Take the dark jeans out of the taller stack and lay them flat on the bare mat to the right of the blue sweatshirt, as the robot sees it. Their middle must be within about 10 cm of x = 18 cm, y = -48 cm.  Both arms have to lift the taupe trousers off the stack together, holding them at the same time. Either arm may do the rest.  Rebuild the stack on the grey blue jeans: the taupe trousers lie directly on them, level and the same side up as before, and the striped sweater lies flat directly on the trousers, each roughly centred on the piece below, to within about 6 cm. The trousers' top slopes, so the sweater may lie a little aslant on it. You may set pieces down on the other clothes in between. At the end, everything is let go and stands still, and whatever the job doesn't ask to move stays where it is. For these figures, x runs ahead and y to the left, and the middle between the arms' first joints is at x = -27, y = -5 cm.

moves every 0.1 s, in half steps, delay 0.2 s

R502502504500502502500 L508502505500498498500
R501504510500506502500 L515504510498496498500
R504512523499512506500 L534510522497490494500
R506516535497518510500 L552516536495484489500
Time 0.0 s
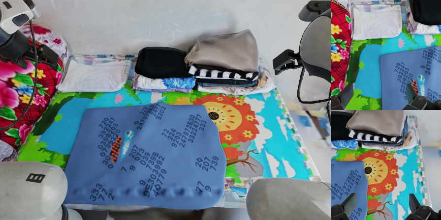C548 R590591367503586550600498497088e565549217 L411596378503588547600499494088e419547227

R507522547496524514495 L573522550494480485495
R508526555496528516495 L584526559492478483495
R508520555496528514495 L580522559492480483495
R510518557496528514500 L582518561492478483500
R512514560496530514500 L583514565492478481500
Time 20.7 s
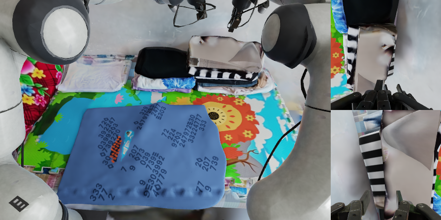C548 R577615483496595530479528406048e576549341 L541593460538578549496448585000e447538332

R498496516
R503490508
R504488500
R502492496
R501496494
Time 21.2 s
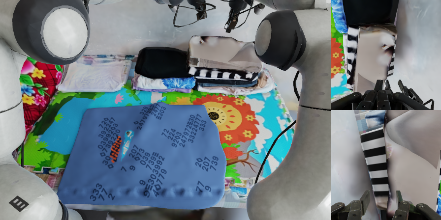C548 R576616486497595530480529406048e575553344 L541593460538578549496448585000e447538332

R501500494
R499500494
R501500494
R501500494
R501500494
R501500494
R501500494
R501500494
R501500494
R499506494498500500500
R496510496
R494520495496500500500
R492530499494500499500
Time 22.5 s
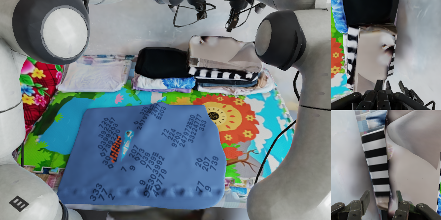C548 R577616486498595530480529406048e575553344 L541593460538578549496448585000e447538332

R490544501494502499500
R487556509494502499500
R485562512494504497500
R484560516494504497500
R484552518
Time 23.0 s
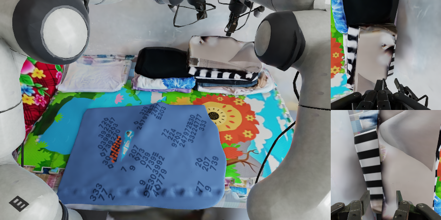C548 R576621484497597526479525405048e575554345 L541593460538578549496448585000e447538332

R488532521
R492524521
R493518523500502496500
R493520525
R493524525
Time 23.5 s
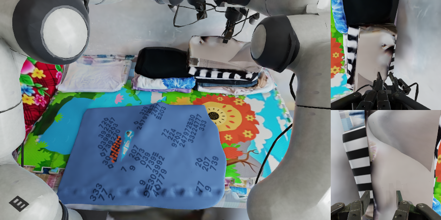C548 R574629483498597522478521405048e575556346 L541593460538578549496448585000e447538332

R493520525
R495520526
R495518528502502496500
R495514528502502496460
R495512528502502496460
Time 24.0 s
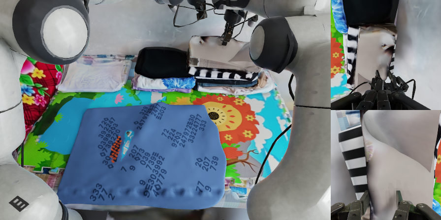C548 R574632483498598521478520404048e574557347 L541593460538578549496448585000e447538332

R495510528502502496460
R495512524502502496470
R496516520500502496484
R496516520500502496490
R496514520500502498490
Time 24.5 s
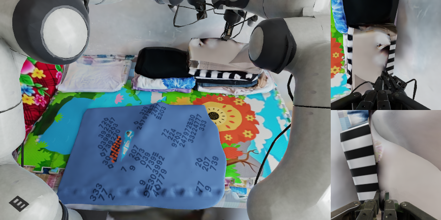C548 R574632484498598522478521405010e574558348 L541593460538578549496448585000e447538332

R496514516500502498490
R495512511
R495510508
R496510504
R496510504
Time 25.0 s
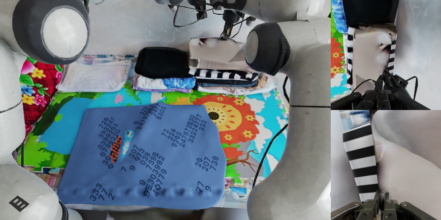C548 R574632486500598522478521405010e573560349 L541593460538578549496448585000e447538332

R496510504
R496510504
R496510504
R496510504
R496510504
R496510504
R496510504
R496510504
R496510504
R496510504
R496510504
R496510504
R496510504
R494506501
R494504499
R495496493504500500490
R493488487
R490476477508500501490
R490464465510500501490
R487452450512500499490
R485442436514502500490
R482434424518502500490
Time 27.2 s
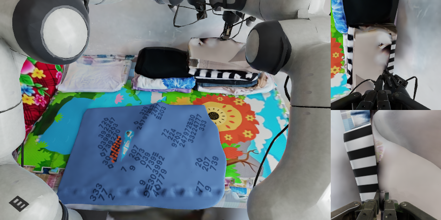C548 R574632485501597523478523405010e573558347 L541593460538578549496448585000e447538332

R483428414520500500490
R487430402522500498490
R487434394522500498490
R488444388522502498490
R486452384524502499490
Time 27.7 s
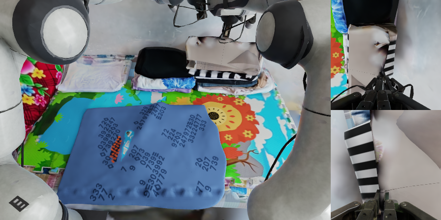C548 R570627478501595532478531408010e572545337 L541593460538578549496448585000e447538332

R488462384524502499490
R488468386524502499490
R488476388525502497490
R488482390525502497490
R487490396524502499490
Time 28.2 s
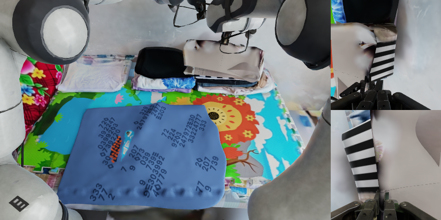C548 R566625463503591542477542412010e571532321 L541593460538578549496448585000e447538332

R487496400522500498490
R493488421518500500490
R494488429516500502490
R496484441516500502490
R496482447516500502490
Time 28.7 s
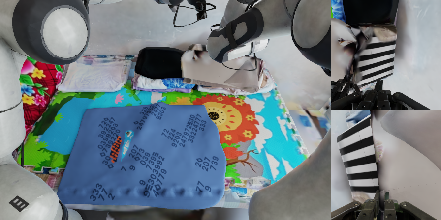C548 R563630450506586551478550417010e570527312 L541593460538578549496448585000e447538332

R495478453514500502490
R495476457514500504490
R494472461512500503490
R494474461512500503490
R494476461512498503490
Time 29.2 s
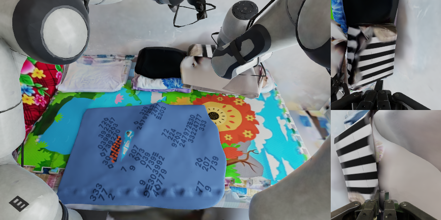C548 R563634445507584554478554419010e570526309 L541593460538578549496448585000e447538332

R494474463511498505490
R494474463510498505490
R494472465510498505490
R491464471510498505490
R492458477511498505491
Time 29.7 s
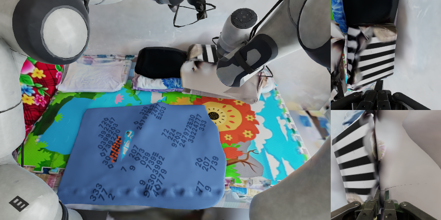C548 R563637442508583555478556420010e571526309 L541593460538578549496448585000e447538332

R492456479510498505491
R494456481510498505491
R494456481510498505491
R494456481510498505491
R494458481508498505491
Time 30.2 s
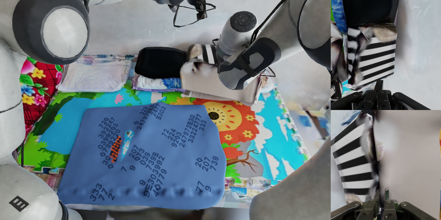C548 R562638441508582556478556420010e571526308 L541593460538578549496448585000e447538332

R494462485508498503491
R495470491
R496482498
R500494504
R499504508
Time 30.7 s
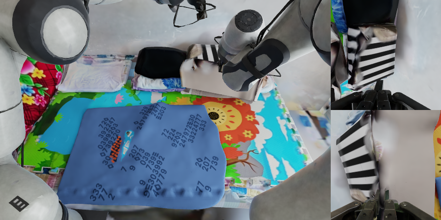C548 R562632438506580559478559422010e572524304 L541593460538578549496448585000e447538332

R499506508
R499506508
R501506508
R501506508
R501506510
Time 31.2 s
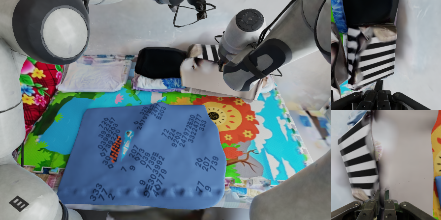C548 R562631438506580560478559423010e572523302 L541593460538578549496448585000e447538332

R501506510
R501506508
R501504510
R501502508
R501500508
R499498506
R500498502
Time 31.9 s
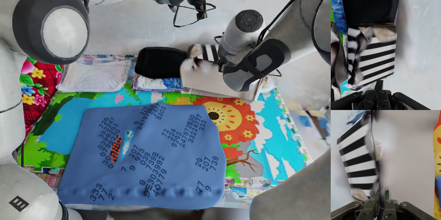C548 R562632438506580560478559423010e572524303 L541593460538578549496448585000e447538332

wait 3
R500494498
R500490498
R500478498
R498468496
R499458492
R499452488
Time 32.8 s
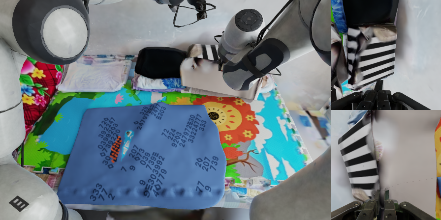C548 R562631440506580560478560423010e572524304 L541593460538578549496448585000e447538332

R498456482
R498462478
R500474478
R500482478494498497491
R502488478494498499491
